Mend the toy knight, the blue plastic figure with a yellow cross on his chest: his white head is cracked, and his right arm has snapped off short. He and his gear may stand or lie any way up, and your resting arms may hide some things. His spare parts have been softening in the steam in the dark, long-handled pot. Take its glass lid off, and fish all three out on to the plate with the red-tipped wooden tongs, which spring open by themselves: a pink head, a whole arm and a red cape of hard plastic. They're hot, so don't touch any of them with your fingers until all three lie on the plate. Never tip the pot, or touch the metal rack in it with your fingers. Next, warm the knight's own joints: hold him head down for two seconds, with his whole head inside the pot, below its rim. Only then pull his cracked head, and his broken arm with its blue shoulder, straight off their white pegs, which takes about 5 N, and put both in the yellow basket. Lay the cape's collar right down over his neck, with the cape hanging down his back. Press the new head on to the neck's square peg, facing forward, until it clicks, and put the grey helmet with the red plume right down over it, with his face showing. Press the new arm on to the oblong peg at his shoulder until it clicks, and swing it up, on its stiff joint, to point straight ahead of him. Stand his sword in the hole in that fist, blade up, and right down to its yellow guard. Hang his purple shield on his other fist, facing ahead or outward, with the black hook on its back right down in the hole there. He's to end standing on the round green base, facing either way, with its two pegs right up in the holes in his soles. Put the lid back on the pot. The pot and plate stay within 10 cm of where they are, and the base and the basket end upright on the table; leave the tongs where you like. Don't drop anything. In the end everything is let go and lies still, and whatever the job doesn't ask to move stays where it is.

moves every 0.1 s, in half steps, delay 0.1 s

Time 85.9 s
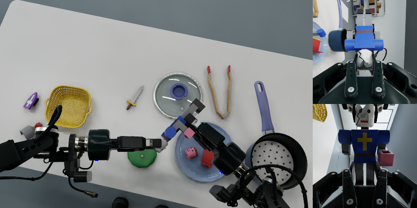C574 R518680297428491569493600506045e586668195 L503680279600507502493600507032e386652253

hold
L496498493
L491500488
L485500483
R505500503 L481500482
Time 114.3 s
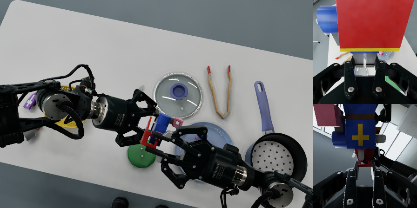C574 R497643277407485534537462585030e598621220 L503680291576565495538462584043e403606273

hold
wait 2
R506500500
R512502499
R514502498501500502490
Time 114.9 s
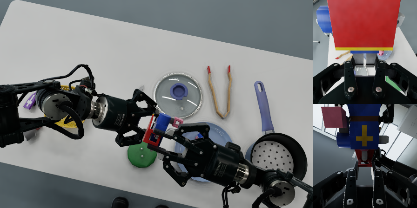C574 R498643277407485534537462585030e599622219 L503680291576565495538462584043e403606273

R515504500
R509512504e505522488
R504518507e502530493
R503522510
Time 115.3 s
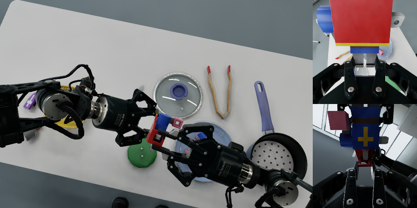C574 R500644278407484534537462584030e599624218 L503680291576565495538462584043e403606273

R500518506
R499514504
R499512502
R499512504e501524496
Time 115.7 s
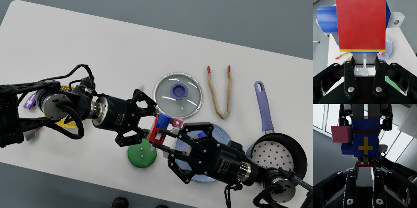C574 R500647279407484534538462585030e599627219 L503680291576565495538462584043e403606273

R499512504e500528494
R500514506
R499510502
hold
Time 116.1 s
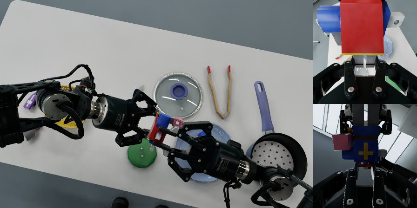C574 R500650280407485534538462585030e599631218 L503680291576565495538462584043e403606273

hold
hold
R498500501501500502514
R498500501501500502512
R500498500498500501510
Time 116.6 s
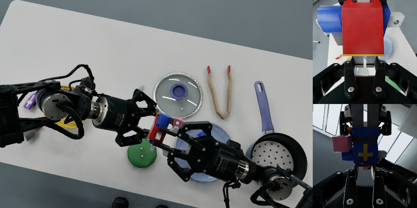C574 R500650280407484534538462585035e599631218 L503680291576565495538462584043e403606273

hold
hold
hold
hold
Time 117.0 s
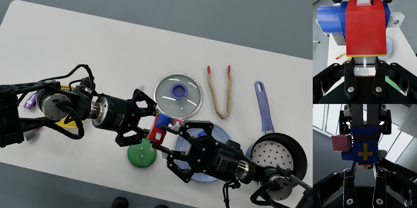C574 R500650280407484534538463585040e599631218 L503680291576565495538462584043e401607272

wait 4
R526506489 L482496501481478482490
R554510477 L461494502462456467490
R561540480515494469500 L445498504452448461490
R552566484527486439500e516468465 L447496504454448458490
R543576491537478428500e508476483 L447498502454448458490
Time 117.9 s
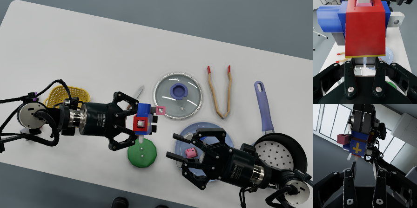C574 R508656275404496529527453584040e601627213 L496678292589545505504480598043e390613267

R537582490539472430500 L446498500452448459490
R529590492540466434507 L447498502452448459490
R521594494543462437507 L446498500454450458490
R514598496544456439507 L446500500454450458490
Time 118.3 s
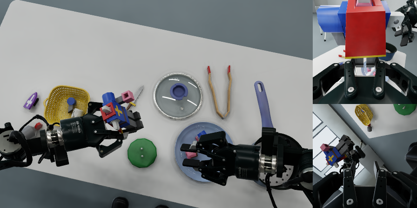C574 R516675272409540513478429566044e601624214 L486676293593522529467517593043e379621259

R512598499542454441500 L448500499454450458490
R512600505538452440500 L451498496454452460490
R510602508536452441500 L453498496455454462490
R512604515531450438500 L474498496474474478490
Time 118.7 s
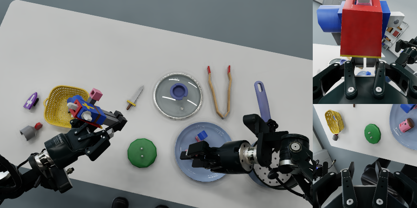C574 R521697272434575503429436529049e596626223 L475675294582510557448556564043e374627252

R513606517527448437500e438496585 L494500493492494494490e491518480
R515604527522446434500e416492597 L503494497e492514484
R521602532517446431500
R514584529512456445500
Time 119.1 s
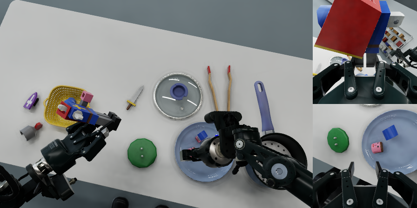C574 R527720277475597502404476490049e584627238 L473676294578510562447564556043e373630249

R507568519505464457500 L503498497
R503538510502480477500e441496534 L502498499
R494512502500492494500e470486518
R500496506
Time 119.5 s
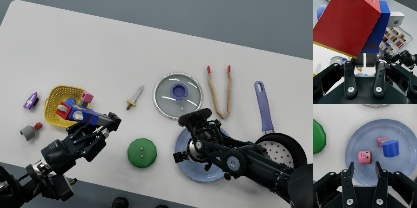C574 R529731280500600503405501470049e570630248 L473675293578510562447564556043e373630249

hold
hold
hold
hold
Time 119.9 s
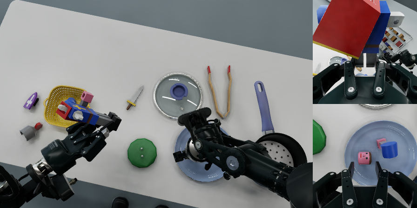C574 R529731280500600504405501469049e569629248 L473675293578510562448564556043e372630249

hold
hold
hold
hold
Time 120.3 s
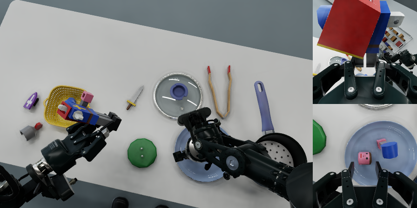C574 R529731280500600504405501469049e569629249 L473675294578510562448564556043e372630249

hold
hold
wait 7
R476482486495516528500
R452464473491530554500
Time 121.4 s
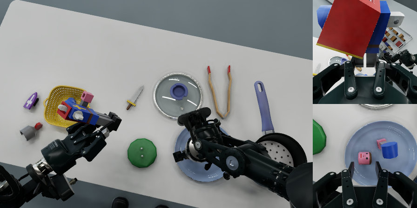C574 R527730280496600503404497471049e571629247 L473675294578510562448564556043e372630249

R453448477495542567500
R456440481498546571500e590500427
R468432490501550568500e585502415
R477428500507552564500
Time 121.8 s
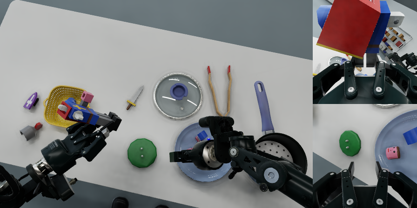C574 R516719276451587508413452497049e587629236 L473675294578510562448564556043e372630249

R492420510512554563500
R506416513516556560500
R528410520523560554500
R540406518527562549500
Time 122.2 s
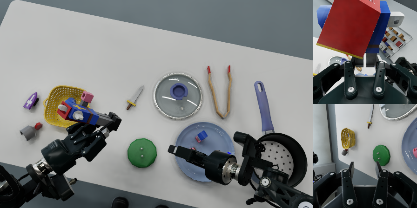C574 R513700280427555541446417516049e599631217 L473675294578510562448564556043e372630249

R557406514535562540500
R568406507540562533500
R562430498534548520500
R549452491528536511500
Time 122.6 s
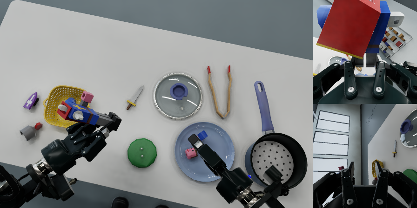C574 R524680284443519580477403506049e604633202 L473675294578510562448564556043e372630249

R528478495514520507500e499522471
R507498496501506504500e499514482
R501504498
hold
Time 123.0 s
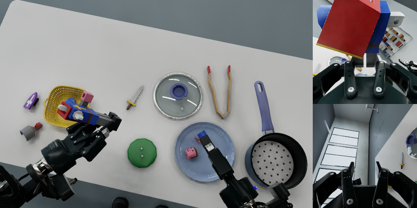C574 R529675283452509587481402500049e604635198 L473675294578510562448564556043e372630249

hold
hold
R493498504476476502500
R486496508452452505500
R491480519449444501500
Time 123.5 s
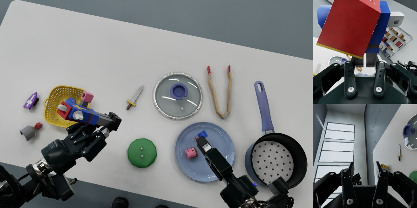C574 R526677282442519579484402511049e604632198 L473675294578510562448564556043e372630249

R489478520446442498500
R476482521439448489500
R464484522437454479500
R456502512445488465500
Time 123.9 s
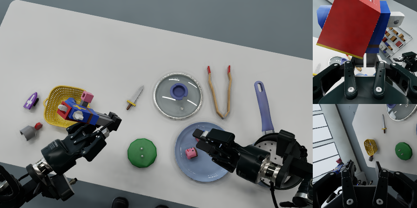C574 R524678284422547541472415545049e603623206 L473675294578510562448564556043e372630249

R458522505453518448500e463454588
R470544489463536448500
R488562487472548449500
R503592481471544454500
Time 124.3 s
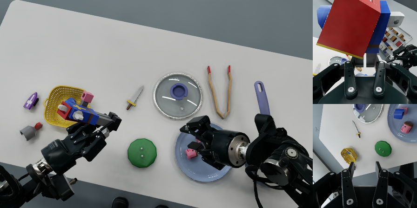C574 R519685285450581532461447575049e596617224 L473675294578510562448564556043e372630249

R511614480470536456500e425496592
R518624483469520463500e421504585
R525620493473508468500
R528620495474504474500
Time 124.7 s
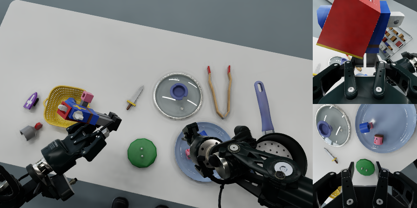C574 R523708282482596521468475591049e583618239 L473675294578510562448564556043e372630249

R527622491475500476500
R521596492481496482500e434528540
R513572494484496488500e440516530
R507532504494498493500
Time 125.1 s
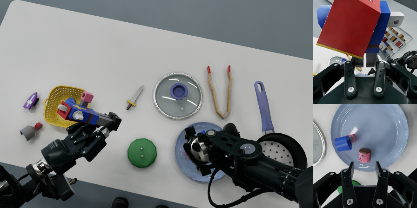C574 R529730280497600505466494594049e571625248 L473675294578510562448564556043e372630249

R501508502
hold
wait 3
R501522504
R502542506
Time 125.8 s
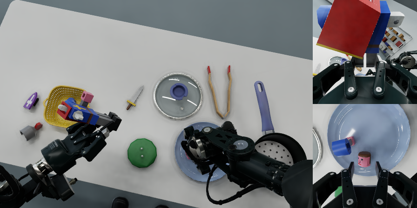C574 R529733281498600503466496594049e567627250 L473675294578510562448564556043e372630249

R500542500501500498500
R498530499e473504509
R498522499e474494511
R500514506
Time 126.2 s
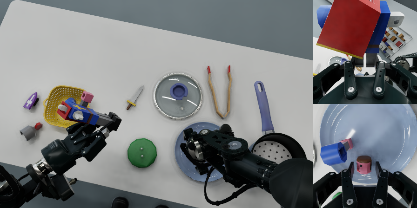C574 R529740281499600504467496594049e564630250 L473675294578510562448564556043e372630249

R499508504
R500504500
hold
hold
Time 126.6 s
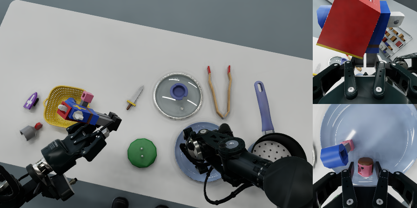C574 R529741282499600504466496594049e563630251 L473675294578510562448564556043e372630249

R499502498500498500460
R499502498500498500460
R500500500500500500462
R498500501500500500468
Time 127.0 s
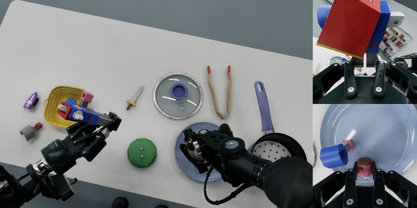C574 R529741282499600504466496594032e563630251 L473675294578510562448564556043e372630249

R500500500500500500468
R500500500500500500468
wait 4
R498468501500498500490 L526490504524522514490
R496438499501496502490 L553480507551544530490
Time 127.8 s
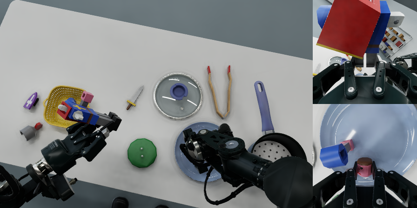C574 R529740281499600504465496594032e563628251 L474675293580509559448561560043e373629250

R485396506514466505490 L562472515562552538490
R475372507524438506490e516372481 L564470516562552538490
R466356505532424510490e516358467 L565466518563552535490
R467352509538420511490 L567466518563554535490
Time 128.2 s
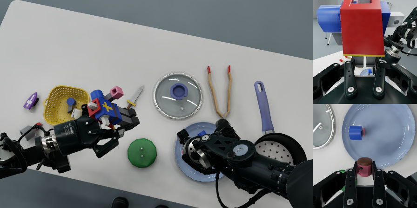C574 R524720280492599513439485578032e567612248 L486672294594514531467517593043e378624257

R468354504541422514490 L567466518564554537490
R469358502543424515490 L569464519565552535490
R473364501548428516490 L567464518560550532490
R476366502551432520490 L564468514556548531490
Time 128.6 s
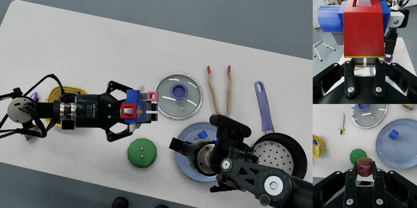C574 R517692281470590530410462523032e576592235 L498668297595532503507470595043e388617266

R479370499555436521490 L540476510534528518490
R484372500559440520490 L518484504511508503490
R485370500565446518490
R486364504571452517490
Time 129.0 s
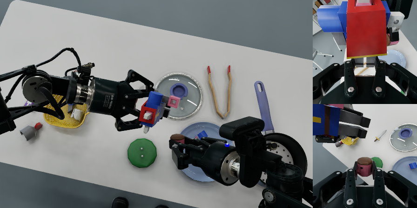C574 R511667280441569541420455462032e589589217 L505664298590543494527454585043e396612271

R481360505576456513490
R477358506579460510490
R466374505580462506490e519522476
R461390508582462503490e507516504
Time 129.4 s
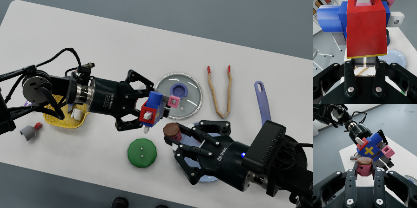C574 R506639280421539548443484419032e596593206 L505664298590543495526454585043e396612271

R448426507579462502490 Le506488500
R436452509578462498490 Le507486502
R445494510557470497490
R463524518537478499490
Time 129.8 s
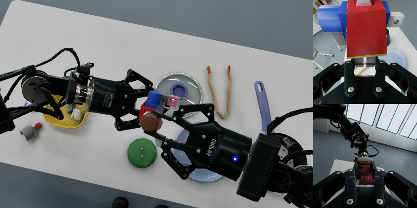C574 R495625281409513540467535412032e595595212 L504664298590542495526454585043e397611271

R485524512516490500490e494526539
R495512505e504518514
hold
hold
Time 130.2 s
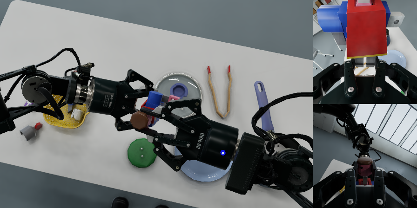C574 R492628283407509534473545415032e593598220 L505664298590542495526454585043e397611271

hold
hold
R502500501499496498490
R504500501498492494490
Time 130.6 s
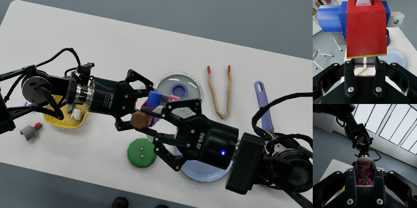C574 R492628283406509534473545415032e593598220 L505664298590542495526454585043e397610271

R504506507499494496490
R504514507e504522509
R503522505e508530508
R506522507
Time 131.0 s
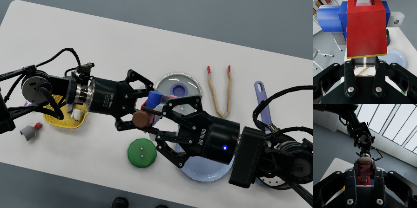C574 R493630284406511531477546414032e593599221 L505664298590542495526454585043e397610271

R506518509
R506518509
R507520511
R509524512e507526504 L502496499
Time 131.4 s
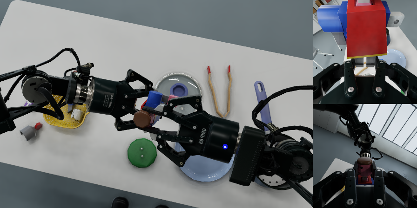C574 R493631284405509530477546414032e594602222 L504665299590543495526455585043e397611271

R509526512e509528504 L501496498
R511526511495504497490 L503496495
R511524510495504495490 L505494495
R511522510497504495490 L505492497
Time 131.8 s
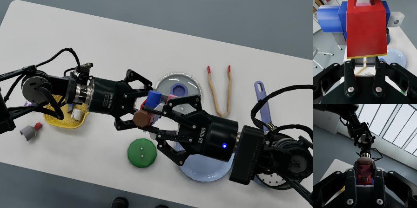C574 R493631285405508529477546414032e594605222 L504666299590544496526455585043e397611271

R511522510497504495490 L505490495
R511522510497504495490 L505490495
R511520510495504495490 L505490495
R511520510495504495490 L505490495
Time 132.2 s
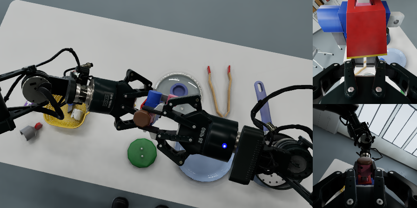C574 R493632285405508530477546414032e594605222 L504666299590544496526455585043e397611271

R511520510497504495490 L505490495
R511520510497504495490 L505490495
R511520510497504495490 L505490495
R511520510497504495490 L505490495
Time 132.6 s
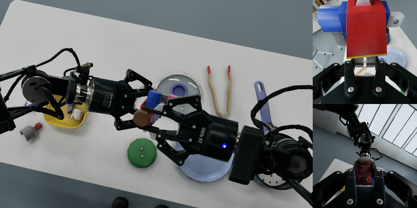C574 R493632285405508530477546414032e594605222 L504666299590544496526455585043e397611271

R511520510495504495490 L505490495
R511520510495504495490 L505490495
R511520510497504495490 L505490495
R511520510497504495490 L505490495
R508514506497502495490 L505490495
R507508502497502495490 L505490495
R504500501497504495490 L505490495
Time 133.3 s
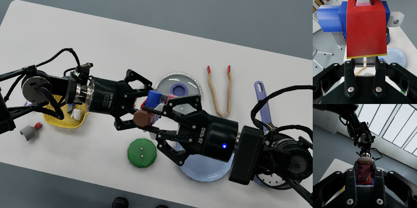C574 R493631285405509530477546414032e595605222 L504666299590544496526455585043e397611271

R504496499 L505492497
R504500501e505508495 L502496499
R505504503e504510499
R505508503 L498504501
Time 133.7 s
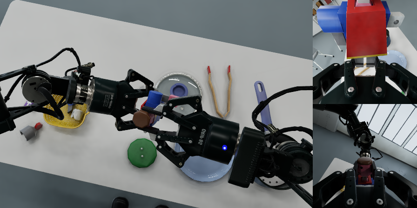C574 R493630284405510531477546414032e595605221 L505664298591542495526454585043e397611271

R505508503 L498504501
R505508503 L499504502
R505508503 L499504502
R503506503
R503506503
R503504503
R503504503
R503504503
R502504501
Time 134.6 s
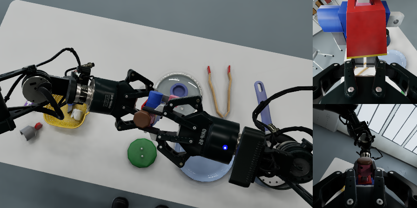C574 R493630284406511531477546414032e595605221 L505664299590542495526454585043e397611271

R501504502
R501504502
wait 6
R500498500499500502490
R499492496497500503490
R500500500
R501508504
R504514507
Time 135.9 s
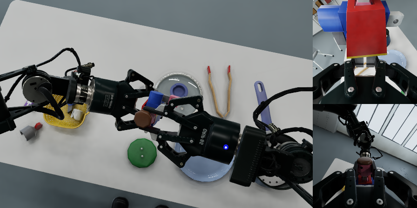C574 R493630284406510531476544413032e596606221 L505665299590542495526454585043e397611271

R504518509
R504522509 L501496498
R507522511e503522505 L501494498
R507524511e505524505 L503492497
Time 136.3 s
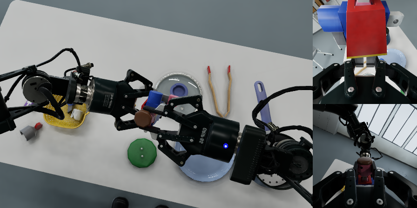C574 R493631285405508530477545414032e595607222 L504666299590544496526455585043e397611271

R510528514 L505490495
R510528514497502497490 L505488497
R509524512497502495490 L507484494
R509522510497504495490 L509484494
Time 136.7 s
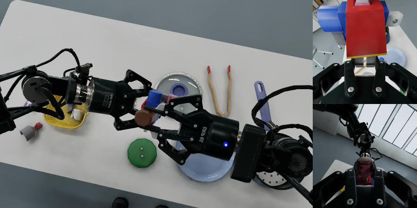C574 R493632285405507529477545414032e596610222 L504667299589545496526455586043e397611271

R506522509497504495490 L509482494
R506522509497504495490 L509482494
R508522508495504495490 L509482494
R508522508495504495490 L509482494
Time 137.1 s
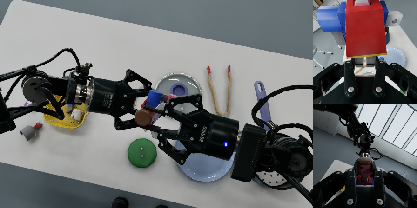C574 R493632286405507529477545414032e596610222 L504667299589545496526455586043e397611271

R508522508495504495490 L509482494
R508522508497504495490 L509482494
R508522508497504495490 L509482494
R508522508497504495490 L509482494
R508522508497504495490 L509482494
R508522508497504495490 L509482494
R508522508495504495490 L509482494
R508522508495504495490 L508482492
R508522508495504495490 L508482492
R505514505497502495490 L509482494
R505508503497502495490 L509482494
R504502499497504495490 L509482494
R501494498 L509482494
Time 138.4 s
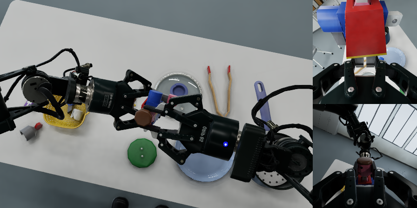C574 R493632285405508530477544413032e596609222 L504667299589545496526455586043e397611271

R501496498 L509484496
L507486496
R500504500 L503492497
R501506502 L503494497
